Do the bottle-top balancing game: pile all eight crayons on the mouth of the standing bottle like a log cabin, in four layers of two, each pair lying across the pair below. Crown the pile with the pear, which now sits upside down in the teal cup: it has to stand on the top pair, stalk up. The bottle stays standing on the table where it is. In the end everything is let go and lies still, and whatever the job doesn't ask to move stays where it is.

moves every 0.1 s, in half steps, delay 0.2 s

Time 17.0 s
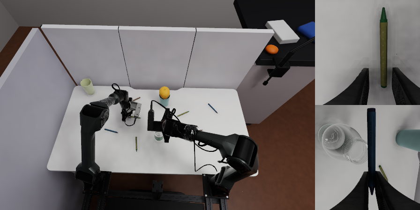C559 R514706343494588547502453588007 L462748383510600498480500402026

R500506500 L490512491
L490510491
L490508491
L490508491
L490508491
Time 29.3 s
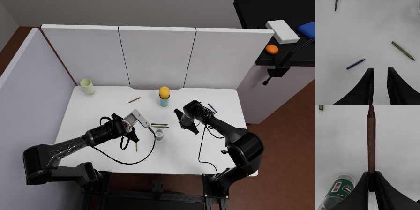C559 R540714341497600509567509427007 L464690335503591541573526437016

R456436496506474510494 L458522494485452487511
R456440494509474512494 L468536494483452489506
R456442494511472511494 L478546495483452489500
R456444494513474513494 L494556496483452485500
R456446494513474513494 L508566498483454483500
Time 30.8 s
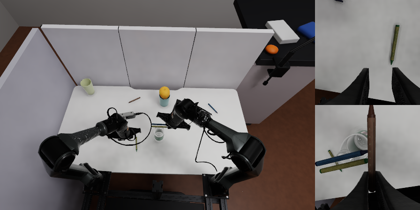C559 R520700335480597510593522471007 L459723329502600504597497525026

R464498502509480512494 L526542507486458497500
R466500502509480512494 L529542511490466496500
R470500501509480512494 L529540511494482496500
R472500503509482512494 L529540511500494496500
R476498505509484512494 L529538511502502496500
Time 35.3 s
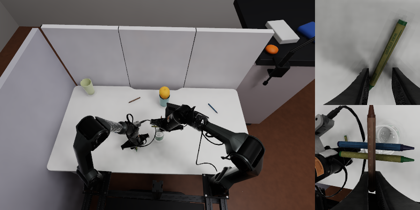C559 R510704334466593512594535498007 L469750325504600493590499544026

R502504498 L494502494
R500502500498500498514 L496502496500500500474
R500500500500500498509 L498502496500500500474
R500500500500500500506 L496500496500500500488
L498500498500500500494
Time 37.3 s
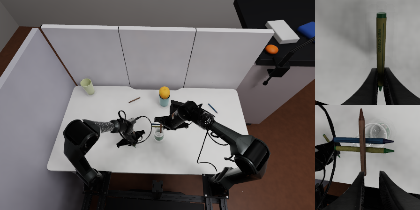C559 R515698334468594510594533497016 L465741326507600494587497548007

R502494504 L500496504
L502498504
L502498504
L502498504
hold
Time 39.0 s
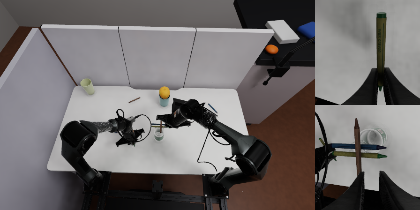C559 R520697337469594513595532496016 L464737327509599494587495550007

R552504532502504494500 L492460502500500496494
R556506537504506494500 L496454500500502494494
R568510547504508494500 L498444500502504492494
R554508535504506496500 L498456500502504494494
R554512535502506494500 L500458498500504496494
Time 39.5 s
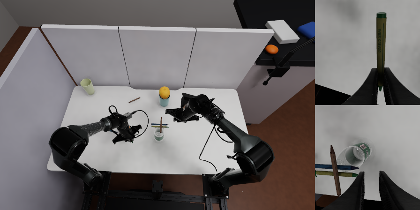C559 R532697346473595517595529492016 L462727328513599496586491550007

R558518539502506494500 L502454498500504496494
R568524547502506492500 L502446498502506494494
R550522538502504494500 L502460498502504494494
R548526538502502494500 L502460496502506494494
R552530543502504494500 L504456496500506494494
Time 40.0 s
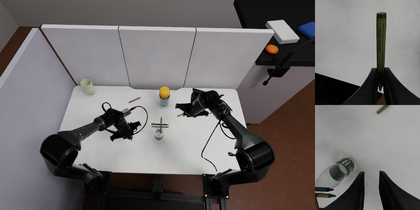C559 R545699353478595520596525488016 L463718329517598497587486547007

R563534551502504494500 L506448496502508494494
R567540553502502494500 L508444496502508492494
R567542553504500492500 L510444496502510492494
R558542547502500494500 L510448498502510492494
R558544547502498494510 L516450497506510490494
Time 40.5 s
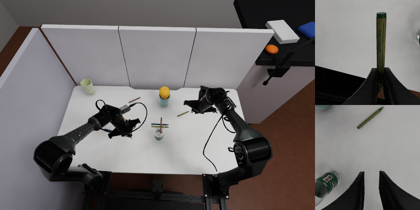C559 R558704361482596521597521486016 L464708328522597497588481543007

R560548547502496492510 L520450499507510488494
R552544542502496494506 L520456499508508490494
R552546542502494494500 L526458501509510488494
R556550543502492492500 L534460500511514487494
R546542538502492494500 L534468498509514490494
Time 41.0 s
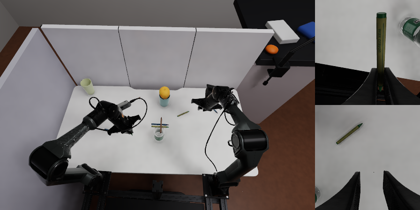C559 R570712368486597520598516488025 L466699329529596500589473537007

R550546538500490494500 L542474502506516490494
R554548541500490492500 L550480504504518490494
R542540534500492494500 L542488502502516492494
R544542532500490494500 L546502502498518494494
R548544536500486494500 L550510504496520496494
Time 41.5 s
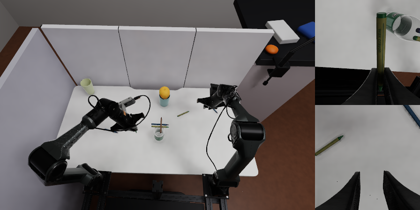C559 R581720375490598519599512494025 L474693330536593501590464527007

R556550539500482492500 L556514505494522496494
R558552539500480492500 L558518505494522494494
R554552537500478492500 L554518503496520492494
R550550536498476492500 L552518503498520490494
R544550532498476492500 L550518506502518490494
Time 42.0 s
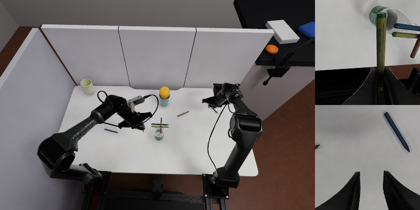C559 R591728382492598517600508505025 L483694332540592494591462516007

R539548526498474492500 L550516508503516488494
R535548518496472492500 L547518510503514488494
R531548517494472494500 L545518510503512486494
R525548513494470494500 L540520508503512486494
R518544509494472494500 L534518508503510486494
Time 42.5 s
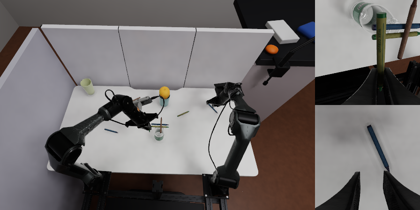C559 R599736388494599515597502524025 L490697334546588490589455506007

R510534504494478496500 L524518505504508492494
R508530500494480496500 L518520503502506492494
R506530500494480498500 L514524503500504494494
R504530498494480498500 L514526501500504494494
R504530498494476498500 L512526501500504494494
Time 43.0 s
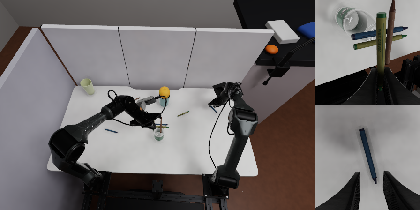C559 R602741391495599513592500539025 L496698335553584489585447499007

R502530496494474498500 L510526504502504492494
R502524496494478498500 L508524504500504494494
R500524496496482498500 L508522504
R498522496496484498500 L506522504500502496494
R498520496496490498500 L504520502
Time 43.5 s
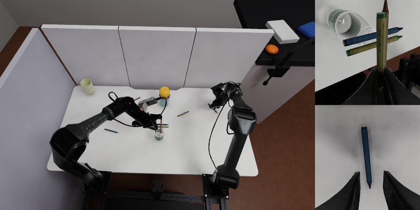C559 R603744391495599510585499553025 L498700335557582488582443496007

R498516496496494500500 L502520502
R496514496 L502518502
R496512496 L500518502
R496512496 L500518502
R496512496 L500518500
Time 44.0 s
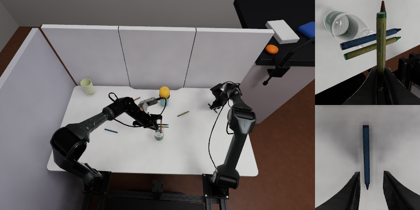C559 R603745391495599509582498557025 L498701336558580489580441494007

R496510496 L500514500
R496506498 L500508500
R496504498
hold
hold
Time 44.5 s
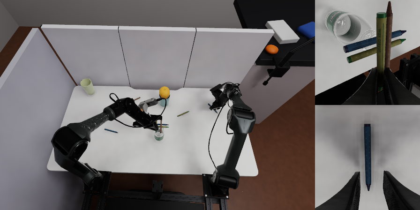C559 R603746391495600508582499557025 L498703336558581488581441495007

hold
R502506494 L500502500498500502494
R504510490 L500504500496502502494
R503516486 L500506500
R505518486 L502504502494504500494
R508516492 L504502502
R508516496 L504502502496504498494
R508512502 L506500500
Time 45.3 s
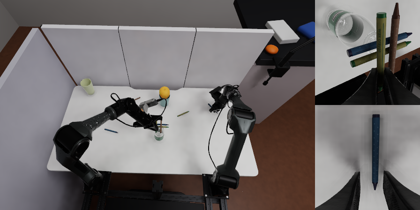C559 R603750387494600505581501558025 L498705336557581486582442497007

R506512502 L506500500496504498494
R504510504 L506496500
R504512502 L504496500
R502508502 L504492500
R502506502 L504492500
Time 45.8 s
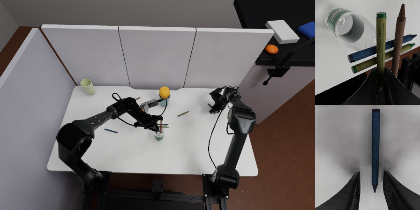C559 R603752387495600507581500558025 L499707336557581484582442497007

R502504500 L504492502
R502504500 L502492502
R502502502 L502492500
R504502502 L500496500
hold
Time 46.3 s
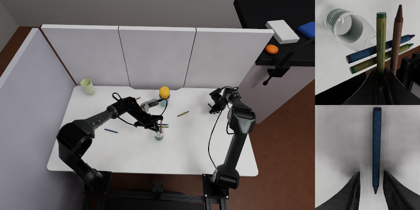C559 R603752387495600506581500558025 L499706336557580483581442497007

hold
R500500500500500500474 L500498500502500500514
R500500500500500500474 L500498500502500500510
R500502498500500500487 L500498500500500500506
R500500500500500500494
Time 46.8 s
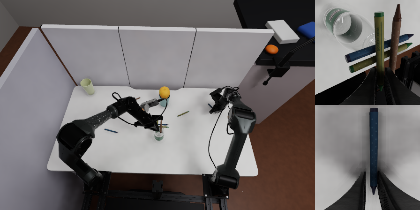C559 R604752387495600507582500558007 L499706336557580483581442497017

R500500500500500500494
R500500500500500500494
hold
R494480496 L494490502500498500500
R490460494500498500494 L486482505
R473438487500494498494 L477470513504496502500
R461420484502492496494 L469462522506494502500
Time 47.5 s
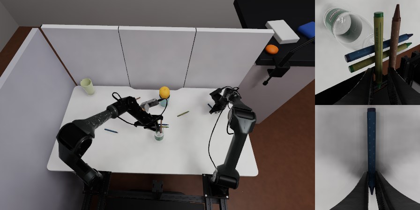C559 R603752387495600507582500558007 L499705336557580483581442497016

R451414476502490496494 L463458526508494502500
R443420473502488496494 L460468544510494504500
R440424469502486494494 L461478558514494503500
R438428467502486494494 L459486570516494505500
R455444476500488494494 L469494554512496503500
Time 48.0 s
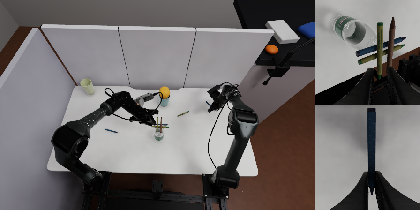C559 R595737383495599510578497563007 L492698343558581489581442497016

R455446474500488496494 L471506556510498506500
R450444470502488496494 L469518560510500506500
R440436465502486494494 L467522568512500507500
R453448474502488494494 L473520553510500506500
R453448474502488494494 L472524551510502508500
